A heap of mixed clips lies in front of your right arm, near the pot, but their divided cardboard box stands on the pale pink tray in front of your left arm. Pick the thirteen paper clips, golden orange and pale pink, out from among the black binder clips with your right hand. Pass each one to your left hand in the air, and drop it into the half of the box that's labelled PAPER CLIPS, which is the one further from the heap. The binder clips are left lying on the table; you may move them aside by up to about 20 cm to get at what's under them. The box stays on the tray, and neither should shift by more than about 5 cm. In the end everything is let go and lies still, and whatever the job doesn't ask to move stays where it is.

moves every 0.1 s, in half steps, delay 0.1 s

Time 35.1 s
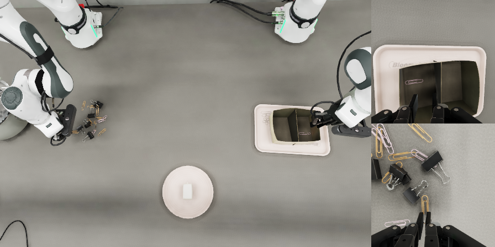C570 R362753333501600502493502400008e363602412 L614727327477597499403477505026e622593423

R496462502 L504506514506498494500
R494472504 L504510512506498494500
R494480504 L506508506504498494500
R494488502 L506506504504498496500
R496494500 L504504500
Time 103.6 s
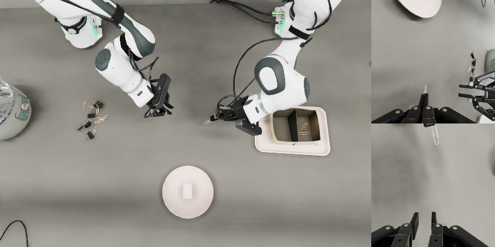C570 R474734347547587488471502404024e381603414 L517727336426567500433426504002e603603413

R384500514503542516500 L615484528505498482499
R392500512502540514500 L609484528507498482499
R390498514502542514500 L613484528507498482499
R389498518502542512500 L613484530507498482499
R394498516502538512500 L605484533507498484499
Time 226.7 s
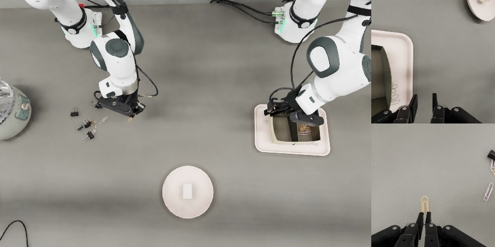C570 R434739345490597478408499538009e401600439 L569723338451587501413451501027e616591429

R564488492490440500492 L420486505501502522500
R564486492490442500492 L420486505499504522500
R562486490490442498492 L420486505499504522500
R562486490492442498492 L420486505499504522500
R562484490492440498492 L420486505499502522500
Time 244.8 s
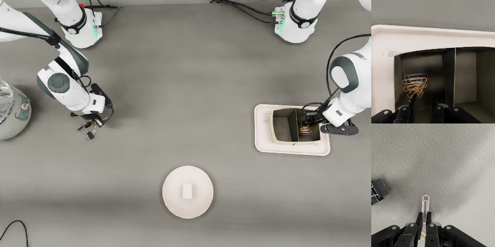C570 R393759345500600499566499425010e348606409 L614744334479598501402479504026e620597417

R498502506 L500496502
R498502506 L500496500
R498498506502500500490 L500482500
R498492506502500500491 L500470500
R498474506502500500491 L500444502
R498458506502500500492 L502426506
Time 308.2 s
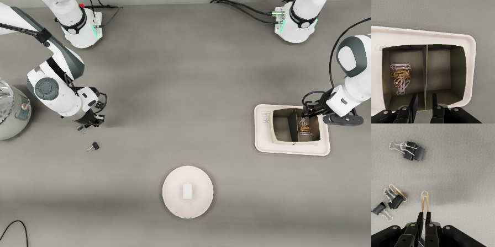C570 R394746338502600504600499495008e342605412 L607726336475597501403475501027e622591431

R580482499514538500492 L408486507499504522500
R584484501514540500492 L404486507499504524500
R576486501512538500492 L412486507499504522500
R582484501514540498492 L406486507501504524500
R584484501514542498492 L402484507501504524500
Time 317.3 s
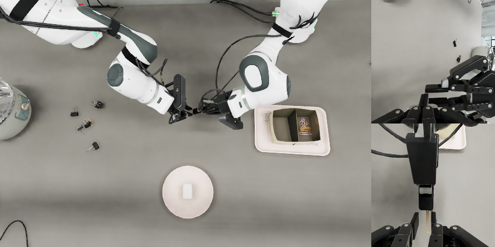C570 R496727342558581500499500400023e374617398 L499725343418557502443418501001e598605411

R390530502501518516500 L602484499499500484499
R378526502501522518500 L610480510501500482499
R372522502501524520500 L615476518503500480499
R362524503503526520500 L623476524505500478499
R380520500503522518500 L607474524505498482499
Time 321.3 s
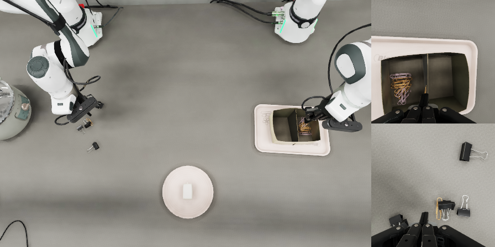C570 R384747351503600497427500431001e362593426 L607729332475597499403475504001e621592426

R446514516506508506500 L541476541504494494499
R446516516506508506500 L541478541504494494499
R446516516506508506500 L541478541504494494499
R452516516506508504500 L537478541504494494499
R458516515506506504500 L531478541504494494499
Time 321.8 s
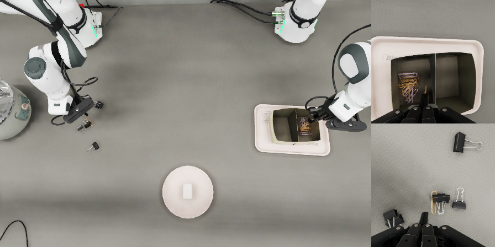C570 R380747351502600498426500433001e361593426 L611729332477597499403477504001e621592426

R464514515506506504500 L527478541504494496499
R466514515504504504500 L525478541504494496499
R466514513504504504500 L523478541504494496499
R466514513504504504500 L523478541504494496499
R472512511 L519476537504494498499
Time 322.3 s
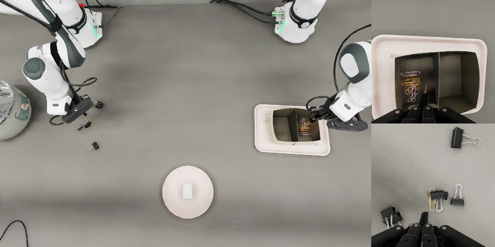C570 R379748352501600498425500434001e361593426 L612730332478598499402478504001e622592426

R482510507 L513476526
R492506502 L504478512
L500484502
L498494496
L498502494
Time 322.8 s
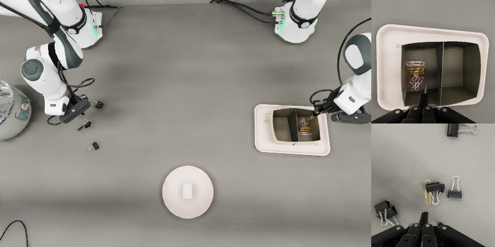C570 R375750354500600500424500435001e360594425 L615726338479598500402479501001e623590432

L498506494
L498506494
L498506494
L498506494
L498506494
L498506494
L498506494
L498506494
L498504494
L498502492
L498500492
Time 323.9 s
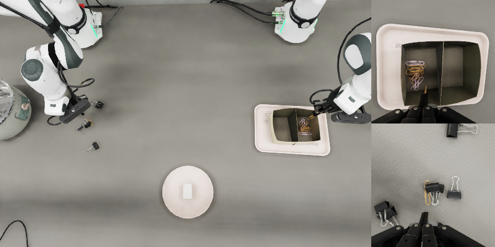C570 R375749353500600500424500435001e360594425 L615727338479598501402479501001e623590432

L498500494
hold
hold
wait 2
R512516494 L500518502
R519534483 L500534502
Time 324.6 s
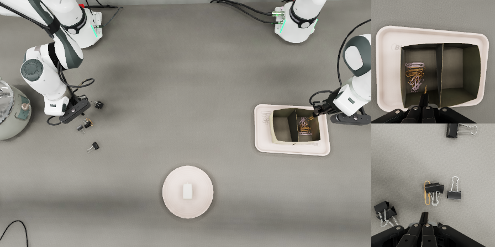C570 R375749353499600500424500435001e360594425 L615727337479598501402479501001e623591431

R519540483 L500550500
R516544485 L500560498
R508540490 L498560496
R500532492 L498554496
R498522494 L500540496494502504499
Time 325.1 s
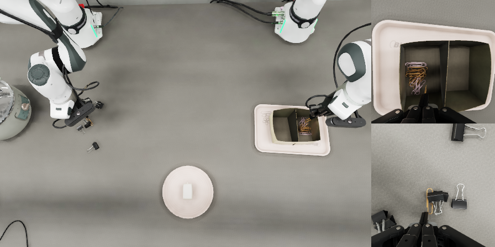C570 R378755352499600501424500435001e360597420 L615735338481598502402481500001e622592426

R498516494 L500530494494502504499
R500512494 L500524494494502504499
R500512494 L500520494494502504499
R500510496 L502516494494502502499
R500510496 L502516494494502502499
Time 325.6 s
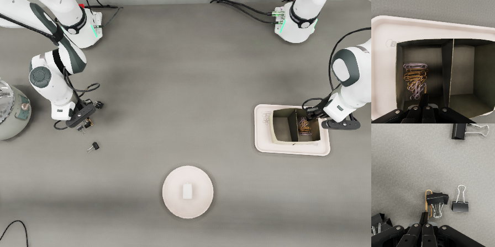C570 R378757352500600501424500435001e360598418 L614740338480598503402480500001e621594422

R498512496 L502518494494502504499
R498510496 L502516494494502504499
R498512496 L504514494494502504499
R500512496 L504512492494502502499
R500510494 L504508492494502502499
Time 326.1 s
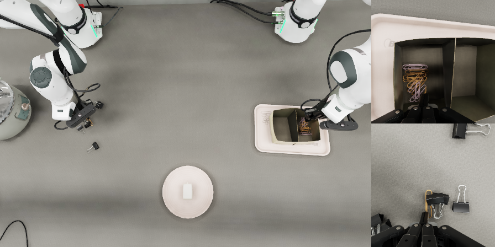C570 R378757352500600501424500435001e360598417 L614743338481598502402481500001e620595420

R500508494 L504506492494502504499
R498508494 L504504494494502504499
R498506496 L504502494494502504499
R498506496 L506502494494502502499
R500506498 L506502494494500502499
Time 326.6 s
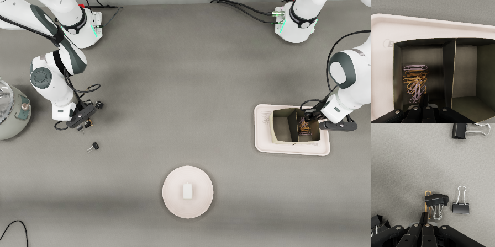C570 R378758351500600500424500435001e360599416 L614743338480598502402480501001e620595419

R500504498 L506502496
L504502500
L502502502
L500500504
L500500504
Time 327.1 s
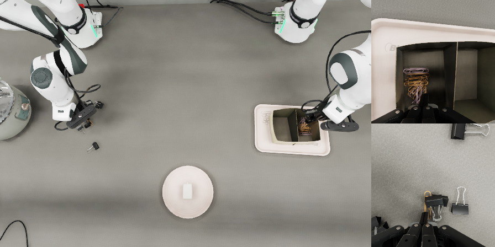C570 R378758351499600500424500435001e360599416 L615744336479598500402479501001e621596419

L498500504
L500500504
L500498504
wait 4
L500496500500500502525
R500504500 L500496500500500502525
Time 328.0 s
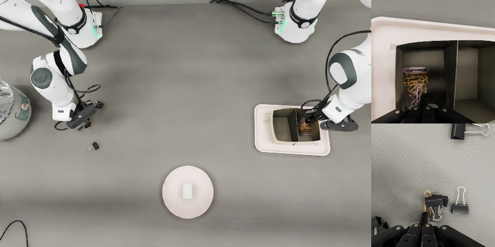C570 R378758351499600500424500435001e360599416 L615744337480598500402480501002e621596419

R506504502 L500484502500500500524
R514504502 L500470502500502500513
R520504501 L498442502
R528504503 L498418504
R530504505 L500400508
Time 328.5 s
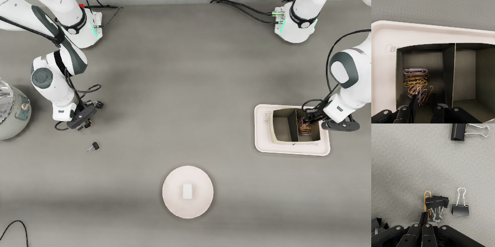C570 R378758351499600500424499435001e360599416 L614741336479598499402479502027e621595421

R532504507 L502392512
R532504507 L506418514506498500500
R530504509 L507448516506496498500
R530504509 L509476516506496498500
R530504509 L511494516508498496500
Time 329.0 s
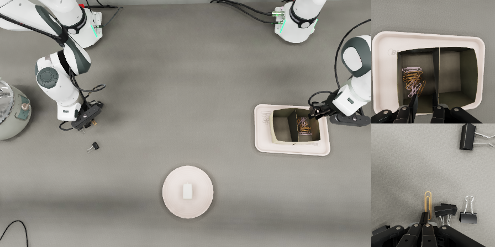C570 R382758350500600499424499435001e362599415 L613727335477597497403477503027e623591431

R524504509 L511500516508498496500
R516504507 L510498514508498496500
R510496508 L508496508506498496500
R508490508 L504494504
R504474512 L498494498
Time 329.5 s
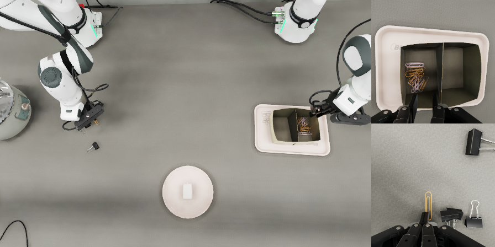C570 R385758351500600499424499435001e363600415 L615728337479598500402479501027e623590431

R502462514 L496492496
R501456516 L494494496
R497450520 L496496496
R491446520
R489446524
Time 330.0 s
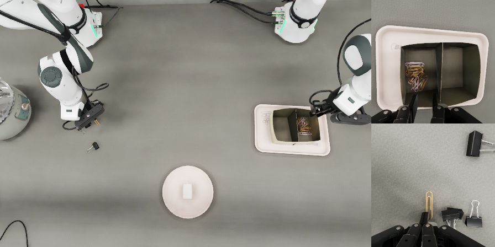C570 R386757351499600499424499435001e363599416 L614727337479598501402479501027e623590432

R489448528
R489452530
R489454530502496498523
R489454530502496498523
R491458528502496498523
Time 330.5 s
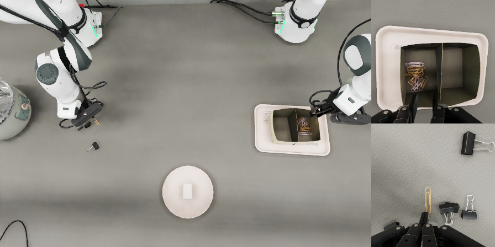C570 R385753351499600499423499436007e363597420 L614726337479598500402479501027e623590432

R493462528502498498509
R495466526
R495470526
R495472524
R495472524
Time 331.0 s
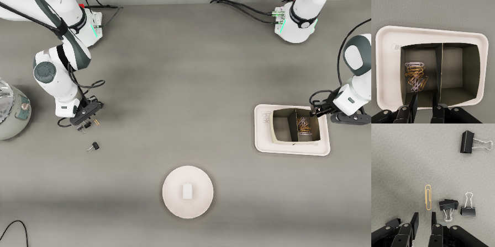C570 R384752352500600500423500436023e362596422 L614726337479598500402479501027e623590432

R495470518
R496472508
R496478500
R498488496
R500498496
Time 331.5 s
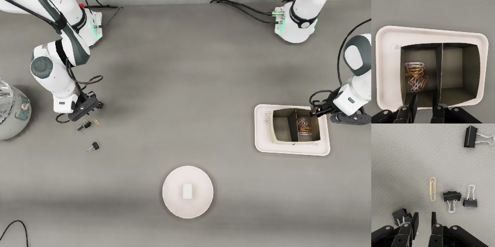C570 R383748355500600500424500435023e363593426 L614726337479598500402479501027e623590432

R502504496
R504508496
R504508496
R504508494
R504508494
R504508494
R504506494
R504506494
R504504492
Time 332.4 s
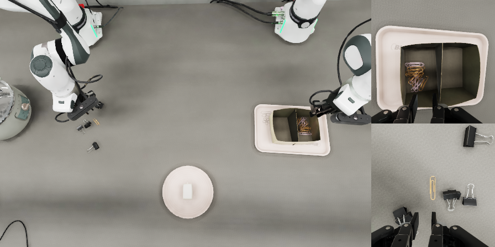C570 R383748356500600500424500435023e363593427 L614726337479598500402479501027e623590432

R502502492
R502502494
hold
hold
hold
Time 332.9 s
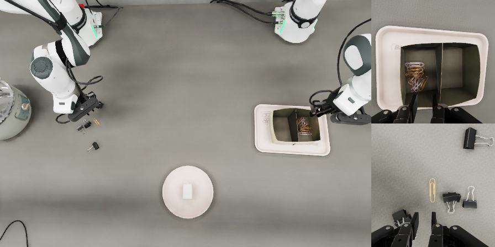C570 R384749355501600500424501435023e363594426 L614726337479598500402479501027e623590432

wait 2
R502504490
R507508480
R509522472
R511532470
R511538474
R507540482
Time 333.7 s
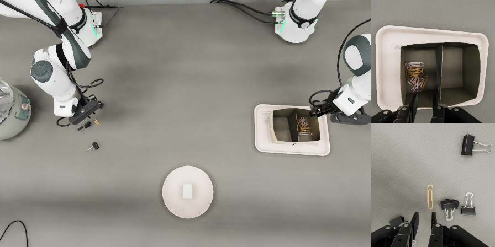C570 R385750351502600500424501435023e362595423 L614727337479598501402479501027e623590432

R504536488
R502526494
R500520496498502506500
R500516496498502506500
R500514496498502506500
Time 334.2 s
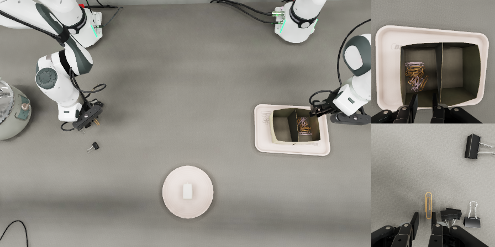C570 R386756350502600501424502435023e362599417 L614727337479598501402479501027e623590431

R500512496
R498512496
R498510496
R498508498
R500508498
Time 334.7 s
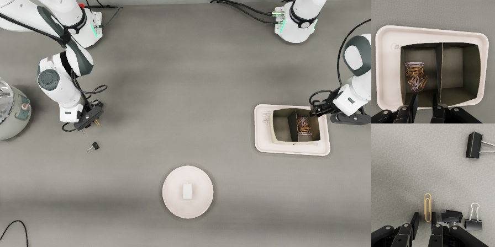C570 R386758350502600501424502435023e363600415 L614727337479598501402479501027e623590431

R500506498
R500504498
hold
hold
hold
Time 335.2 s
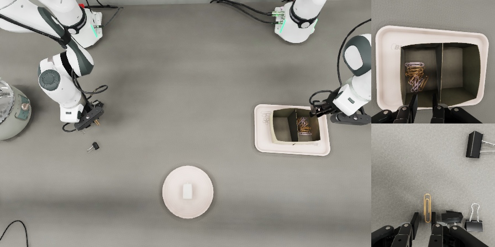C570 R386759350501600500424501435023e363600414 L614727337479598501402479501027e623590431

hold
hold
R500502500500500500486
R500502500500500500486
R500502500500500500487
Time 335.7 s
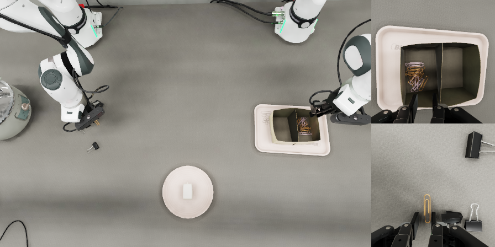C570 R386759349500600500424500435017e363600414 L614727337479598501402479501027e623590431

R500496502
R500496502
R500496502
R500496502
R500496502
R500496502
R500496502
R500490502500500500491
R500484502500500500491
R500468502500500500491
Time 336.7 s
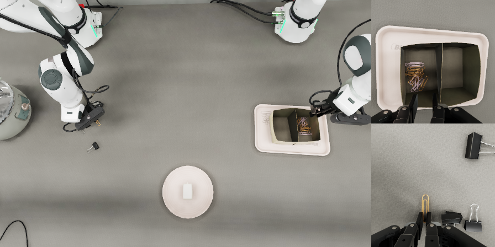C570 R386759349500600500424500435009e363600415 L614727337479598501402479501027e623590431

R500450502500500500492
R498428504502500500492
R496410508502500500492
R496424510
R494444512
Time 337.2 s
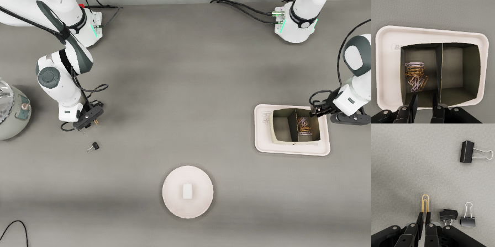C570 R387752348499600500423499436008e363598418 L614727337479598501402479501027e623590431

R495468516
R495484520
R497490522
R497490520
R497488516
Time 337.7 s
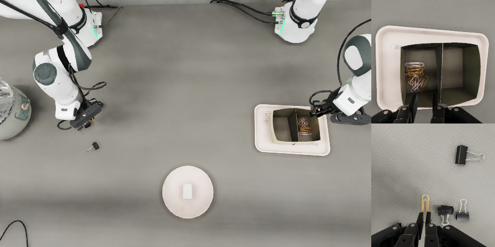C570 R386748348499600500423499436008e363595423 L614727337479598501402479501027e623590431

R496488510
R498490506
R500494504
hold
hold
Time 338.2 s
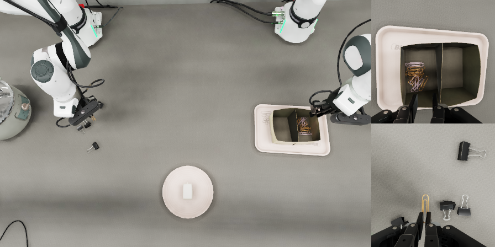C570 R386746350499600500424500435008e363594425 L614727337479598501402479501027e623590431

R502504498
R502504496
R502504496
R502504496
R502504496
R502504496
R502504496
R502504496
R530498493496494496492 L470498501498500506500
R558492490494488492492 L440494502498500512500
R586488489490482490492 L412490505499498520500
R570490490492486492492 L426492504501498516500
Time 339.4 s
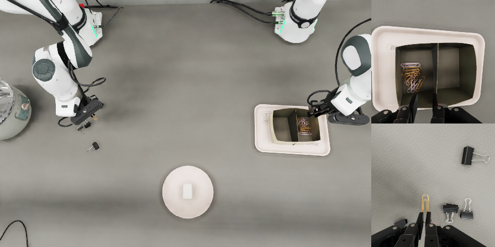C570 R388746350501600499425500433008e364594426 L612727337478598501402478502027e623590431

R574488490492484492492 L422490507501498518500
R578486487490484490492 L414488507501498520500
R588484485488480488492 L398486507501498524500
R570488488492486490492 L420490509501500518500
R572488488492484490492 L418488509503500518500
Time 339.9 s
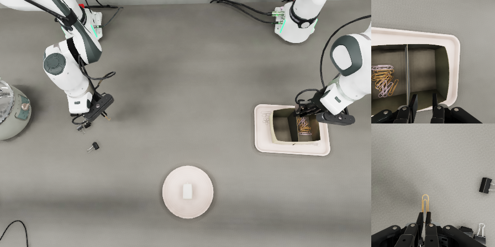C570 R404743349507600494434500425008e366594426 L596725337467594500406467502027e621590431

R578488485492484490492 L412488509503500520500
R591486483490480488492 L400486507503498524500
R574492486492486490492 L420490507503500518500
R578492485494484488492 L418490509503500518500
R582492485494484486492 L412488507503500520500
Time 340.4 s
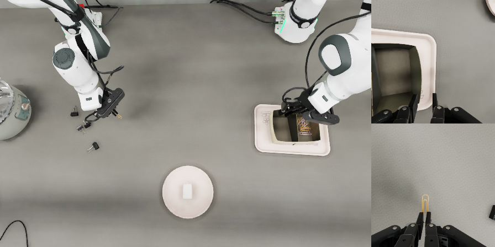C570 R415740348512599490441499419008e368594426 L583724338459591500409459502027e619590431

R595490483491480484492 L398486507503498524500
R573494484494486488492 L420490507503500520500
R575494483494486488492 L418490509503500520500
R579492481494484486492 L414488507503500520500
R593488481493480484492 L400486507503498524500
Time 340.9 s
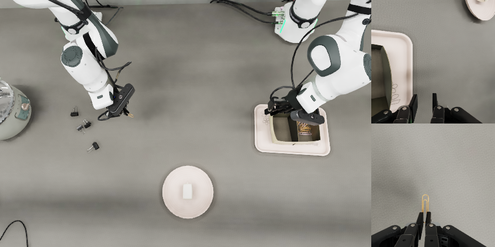C570 R429738347520597488451500413008e369595424 L568722339449586500414449502027e617591430

R576492485496486488492 L420488507503500518500
R577492483496486486492 L416490507503500520500
R581492481494484486492 L412488507503500520500
R593488481493482482492 L400486507503500524500
R575492483496486486492 L422490507503500518500
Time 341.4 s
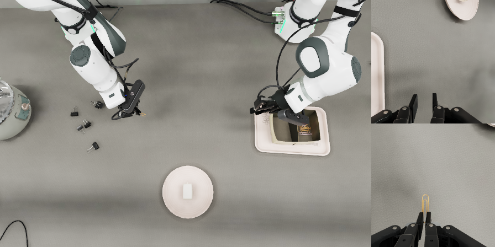C570 R443735346528595487461499408008e370597421 L554721339440580500420440502027e614592428

R577492483498486486492 L418490507503500518500
R581490481495484484492 L414488505503498520500
R595488481495482482492 L400484505503498524500
R575490483497486484492 L422488507503500520500
R579492481497486484492 L418488507503500520500
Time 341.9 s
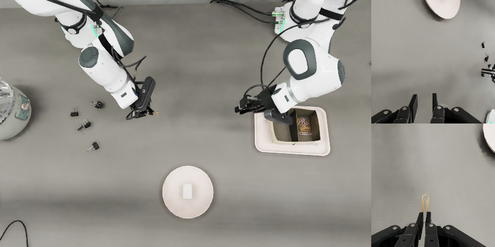C570 R457733345536593489471499404008e371600416 L539719340432574500426432502027e611594425

R583490481497484484492 L414488505503500520500
R595486481497482482492 L400486505503498524500
R577490483497486484492 L420488505503498518500
R579492483497484484492 L418492505503500518500
R583492483497482484492 L414494503501500518500
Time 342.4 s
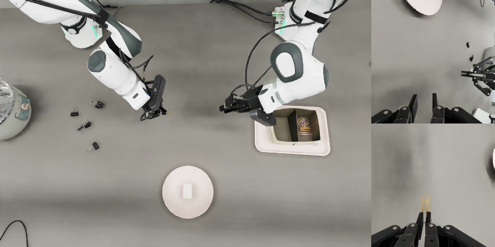C570 R470730344544589491481500402008e371604410 L525718341425566501434425501027e608596422

R591490483497482484492 L408494503501498520500
R577492483500484486492 L422498505501498516500
R572496486500486488492 L432508504502498512500
R564500486500486490492 L444514500500498508500
R558500488498488492492 L452516498
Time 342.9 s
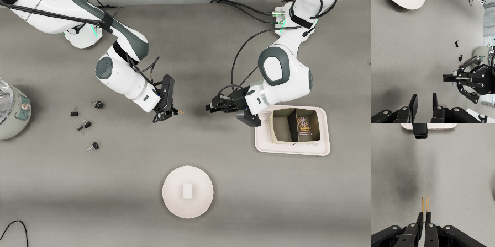C570 R482728342552585495489500401008e372610404 L512718342420560502441420501027e605599418

R554500490498488492492 L456516497
R546500490498490494492 L462514497
R540500493498490496492 L466512497
R534500491498492496492 L470510499
R532500491498492496492 L472508499
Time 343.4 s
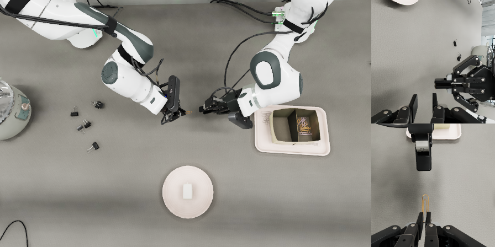C570 R489728341555583497494501400008e373614400 L506721342419558502442419502027e602602414

R532500493498492496492 L472508499
R532502493498492496492 L474508499500496502500
R526502493498494498492 L478506499
R520504493 L484504499
R516504493 L488502498
